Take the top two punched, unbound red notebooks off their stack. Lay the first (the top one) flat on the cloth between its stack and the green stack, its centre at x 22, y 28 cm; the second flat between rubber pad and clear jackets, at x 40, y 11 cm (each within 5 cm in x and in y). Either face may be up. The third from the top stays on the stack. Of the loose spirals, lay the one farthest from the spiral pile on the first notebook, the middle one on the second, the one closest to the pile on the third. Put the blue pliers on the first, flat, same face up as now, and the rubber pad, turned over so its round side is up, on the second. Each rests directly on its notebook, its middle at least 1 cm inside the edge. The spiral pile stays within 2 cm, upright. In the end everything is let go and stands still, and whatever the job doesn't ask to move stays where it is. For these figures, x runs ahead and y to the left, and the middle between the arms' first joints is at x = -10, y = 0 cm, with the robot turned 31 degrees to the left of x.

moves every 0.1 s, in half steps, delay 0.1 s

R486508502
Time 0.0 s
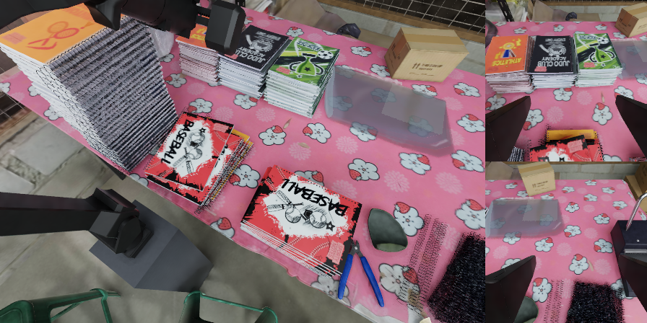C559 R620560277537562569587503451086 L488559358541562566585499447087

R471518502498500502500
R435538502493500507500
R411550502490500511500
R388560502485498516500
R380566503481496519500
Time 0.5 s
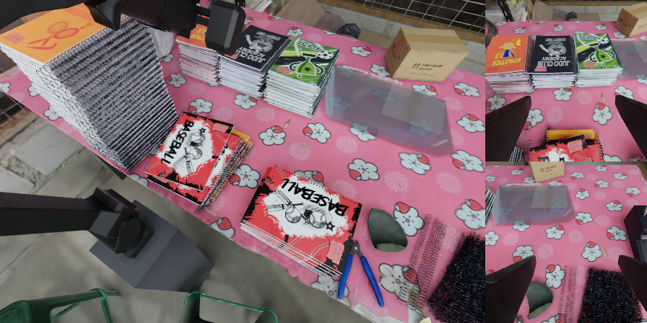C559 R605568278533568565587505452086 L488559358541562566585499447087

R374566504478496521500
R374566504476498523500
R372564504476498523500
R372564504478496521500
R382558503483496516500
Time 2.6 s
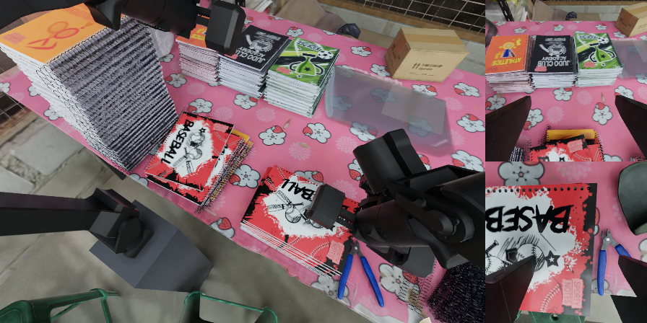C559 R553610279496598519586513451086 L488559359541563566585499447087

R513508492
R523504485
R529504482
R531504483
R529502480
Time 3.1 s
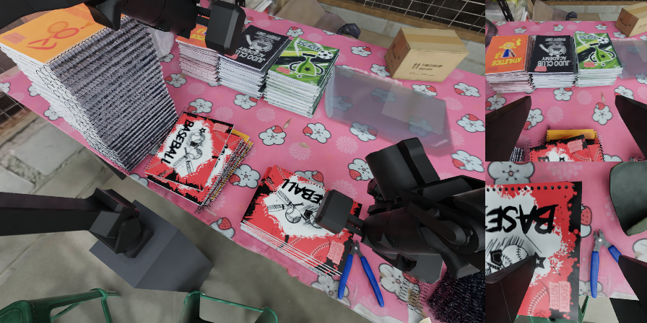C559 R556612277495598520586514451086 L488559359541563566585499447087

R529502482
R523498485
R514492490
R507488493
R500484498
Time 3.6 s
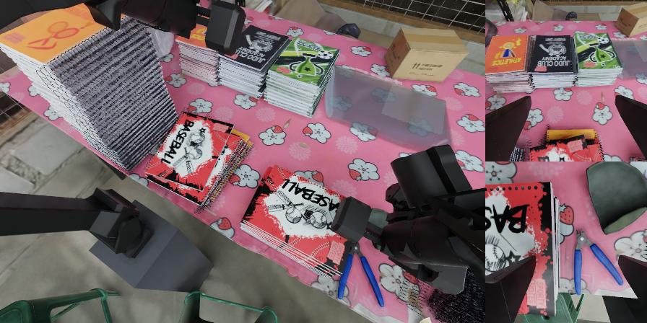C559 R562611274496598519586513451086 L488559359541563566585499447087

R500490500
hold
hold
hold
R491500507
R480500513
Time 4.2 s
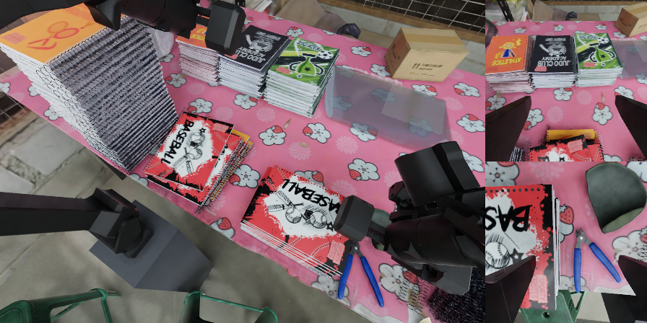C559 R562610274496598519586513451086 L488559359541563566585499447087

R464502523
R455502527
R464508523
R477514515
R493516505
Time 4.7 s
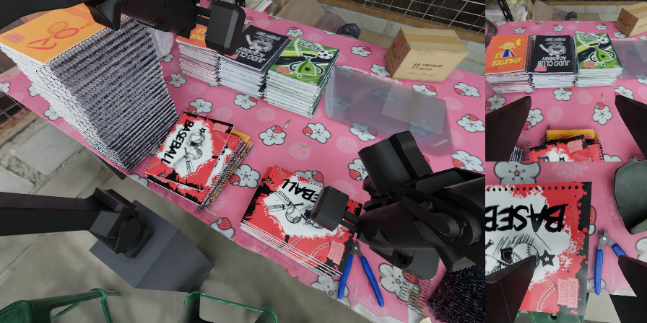C559 R554610278496598519586513451086 L488559358541563566585499447087

R502514500
R515510492
R525506486
R531506481
R536506479
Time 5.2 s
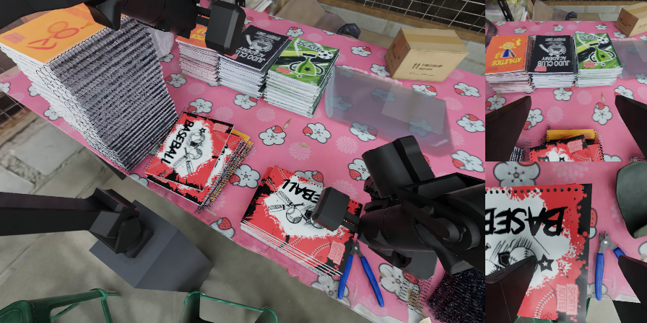C559 R555612278495598521586515452086 L488559358541563566585499447087

R532506479
R529504480
R518498487
R511492492
R505486497
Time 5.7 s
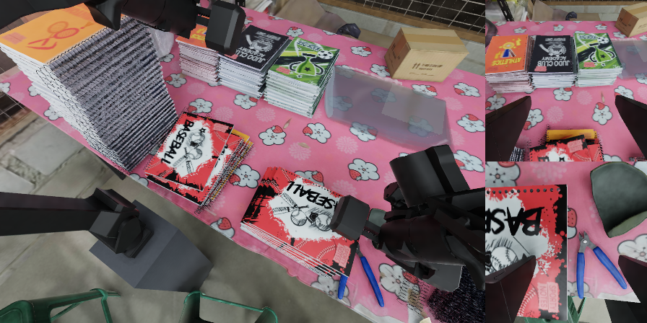C559 R562612274495598519586514451086 L488559358541563566585499447087

R502482498
R500488500
R500496500
hold
hold
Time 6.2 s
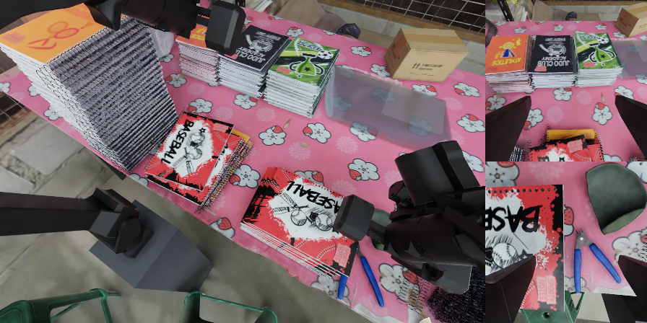C559 R562610274496598519586513451086 L488559358541563566585499447087

R489500506
R478500513
R469504519
R464506523
R477514517
R491518507
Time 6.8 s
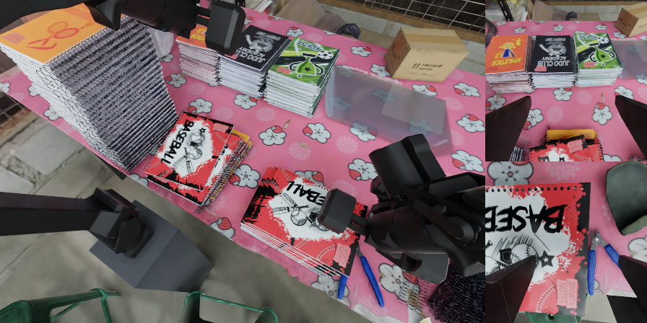C559 R556611277496598519586513451086 L488559358541563566585499447087

R507516497
R513510492
R523508485
R531506481
R533504481
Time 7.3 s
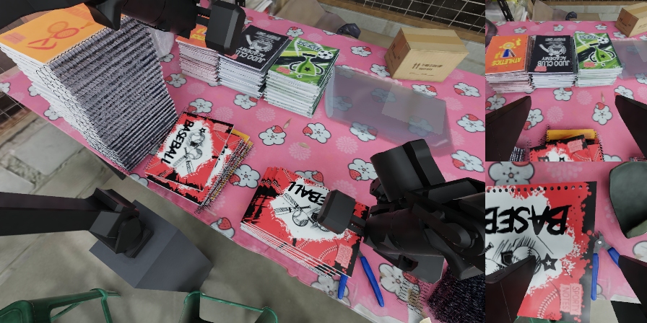C559 R557612278494598521586515452086 L488559358541563566585499447087

R527502482
R516496488
R507492493
R502486498
R500482500
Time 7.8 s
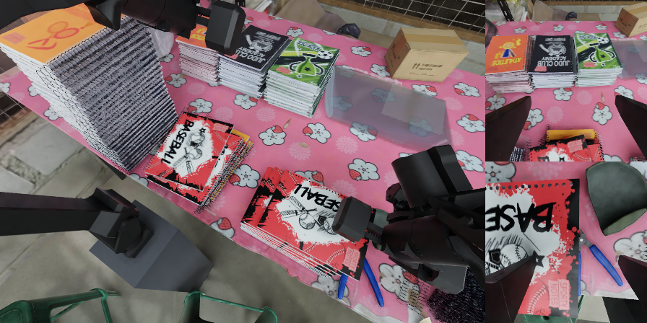C559 R562612274496598519586513451086 L488559358541563566585499447087

R500488500
R500496500
hold
hold
R498502502513502508494
R495506503522504514494
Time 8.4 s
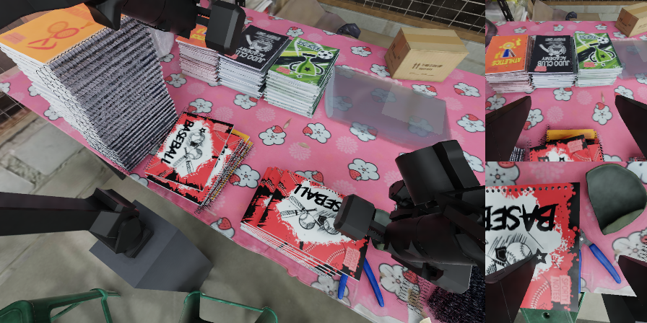C559 R562610274496598519586513451086 L488559358541563566585499447087

R491510509541506525485
R488512510552506533488
R486512510555510539480
R486508510552512541492
R484502510546512540480
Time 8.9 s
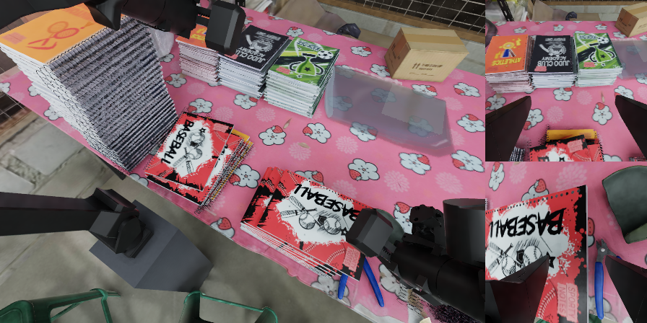C559 R560613275475580555574552458051 L488559358541563566585499447087

R485500508541510537495
R489490504524506524491
R496478501512504512505
R495452503
R491434503
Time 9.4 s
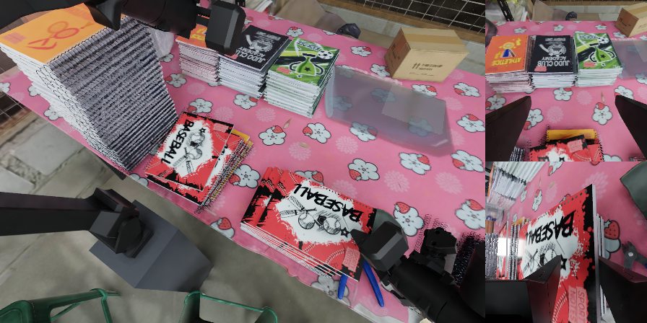C559 R558612277465558574557575468034 L488559358541563566585499447087

R485416508
R480412511
R478420511502500500494
R478434511502500500494
R485458508500500500482
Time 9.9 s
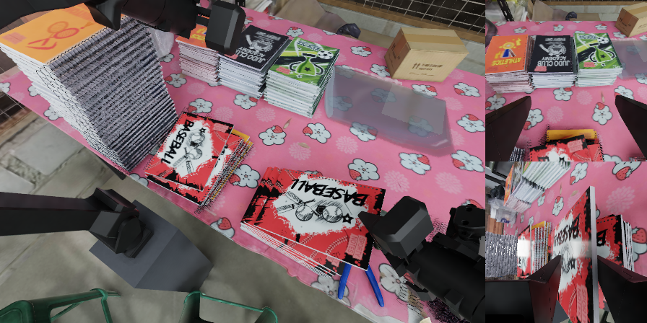C559 R554594279465557574557576469033 L488559358541563566585499447087

R489472506500500500490
R491478507500500502485
R487478506
R491480507500500500493
R491484505
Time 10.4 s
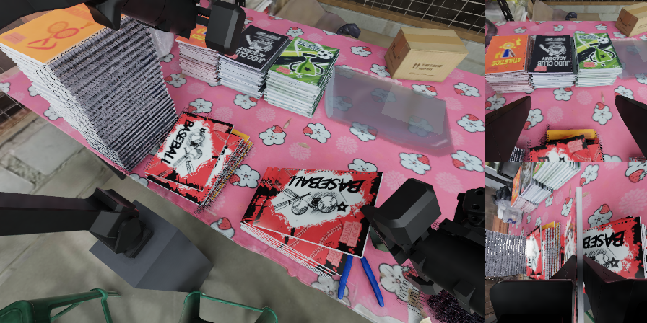C559 R550585281464556575557577469004 L488559358541563566585499447087

R495494503
hold
hold
hold
R500488502
R501480504
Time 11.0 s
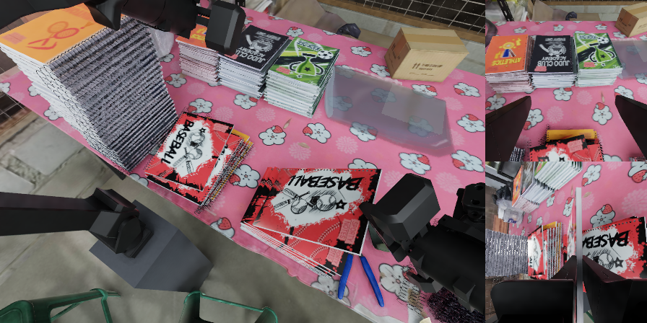C559 R549584281464557574557576469003 L488559358541563566585499447087

R503458529
R506442554
R508446586500502498498
R511462607499502496498
R515488620499502496498
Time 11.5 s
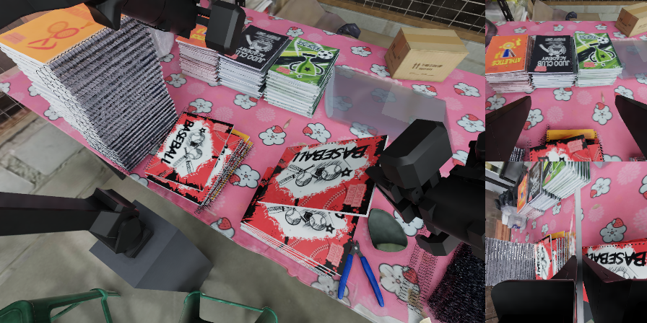C559 R550574294466558574557575467003 L488559358541563566585499447087

R517506620499502496498
R518530616499502496498
R519542612499504496498
R518560600499502496498
R520572588
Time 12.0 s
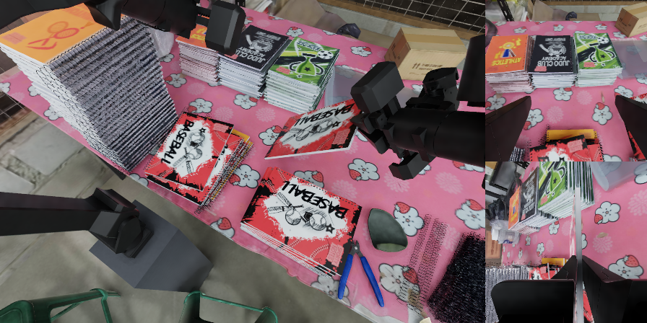C559 R554582323470561573559572464003 L488559358541563566585499447087

R517576559500500498509
R512570536
R504552515500500498514
R499538506500500500511
R502534500498498500521
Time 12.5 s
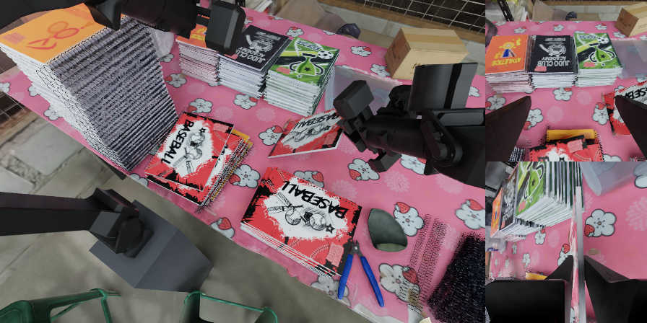C559 R558599334471562573560571463013 L488559358541563566585499447087

R506540499496498499513
R511548494494496499525
R515554492492494497514
R515558492492494497524
R515558492492494499514
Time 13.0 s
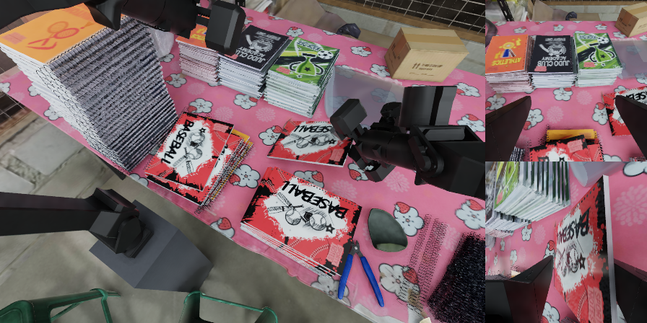C559 R560610332470566569562569462052 L488559358541563566585499447087

R511556494492494499521
R509556497494496499510
R513542494496498499509
R516532488
R523516485
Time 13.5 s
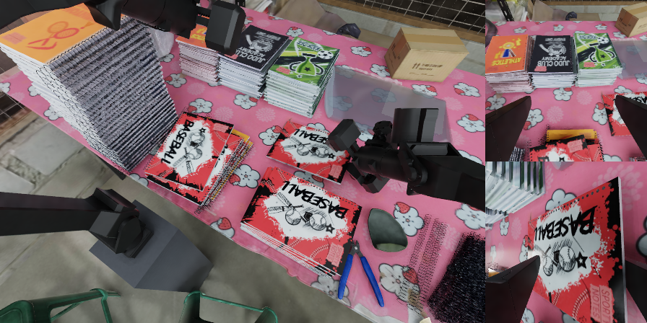C559 R563623330468569564564566460077 L488559358541563566585499447087

R529506482
R525502486
R516500490
R507500495
hold
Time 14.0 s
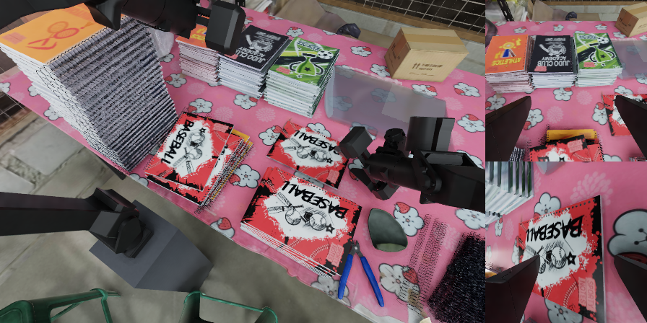C559 R568624327468569564564566460077 L488559358541563566585499447087

hold
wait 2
R498490500
R500482498
R492456485497498495500
R486438473493498491500
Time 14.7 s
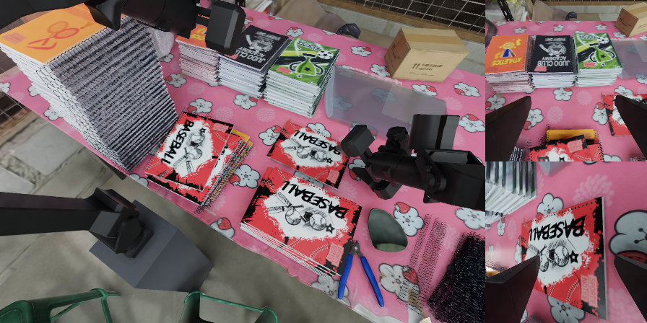C559 R568621326468570564564566460077 L488559358541563566585499447087

R474426447486496484500
R467424426479496478500
R461442403473496469507
R459460390469496465507
R460482382467494464506
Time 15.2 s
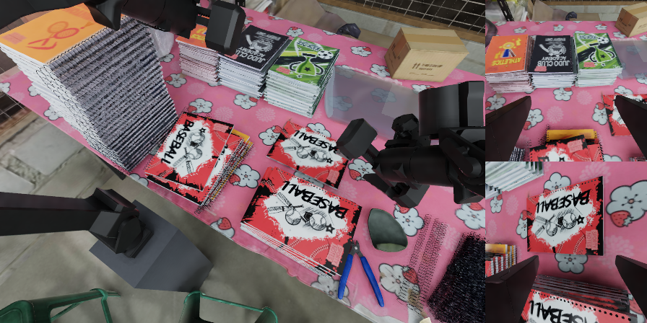C559 R562605313477582553574550455080 L488559358541563566585499447087

R465494377469494467500
R472508386474496474500
R478516395479496478500
R489514427488498488500
R493510452495498495500
